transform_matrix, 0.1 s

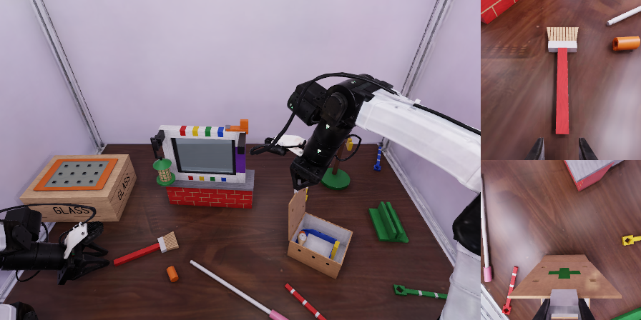R 299 -144 220, 14 23 -96, 87 -50 1, 24. L 208 338 42, 35 -69 -63, -89 -45 0, 30. Camera -158 -20 663, 77 2 -64, 2 -100 -1
right matrix: 0.480 0.865 0.144 0.299 0.834 -0.501 0.231 -0.144 0.273 0.010 -0.962 0.220; gripper: 0.024
left matrix: 0.289 -0.891 0.350 0.208 -0.565 -0.454 -0.689 0.338 0.773 0.001 -0.634 0.042; gripper: 0.030

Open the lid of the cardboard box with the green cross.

right matrix: 0.487 0.861 0.146 0.308 0.825 -0.509 0.246 -0.134 0.285 0.000 -0.958 0.213; gripper: 0.023
left matrix: 0.288 -0.891 0.351 0.208 -0.563 -0.454 -0.691 0.338 0.775 0.001 -0.633 0.043
